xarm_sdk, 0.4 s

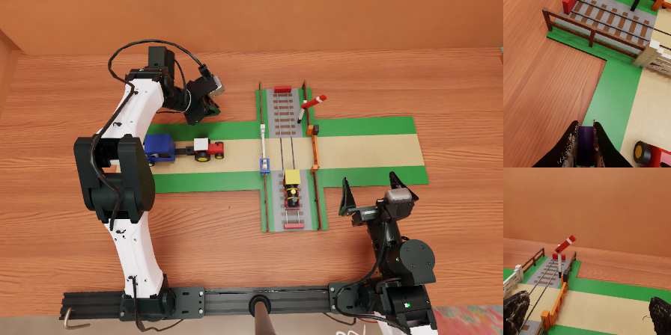R 245 -226 183, 99 9 -5, 9 -99 5, 96. L 492 126 83, 19 -65 -74, -93 -37 9, 14. Camera 61 35 795, 34 -1 -94, -3 -100 0
right.set_servo_cartesian([244.5, -226.2, 182.6, 134.5, -86.2, 50.7])
right.set_gripper_position(847)
left.set_servo_cartesian([491.6, 125.5, 82.7, 173.4, -41.9, -64.0])
left.set_gripper_position(126)

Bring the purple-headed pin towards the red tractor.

right.set_servo_cartesian([244.5, -226.1, 182.7, 135.1, -86.3, 50.1])
left.set_servo_cartesian([441.9, 133.7, 120.7, 176.7, -44.7, -72.8])
left.set_gripper_position(0)
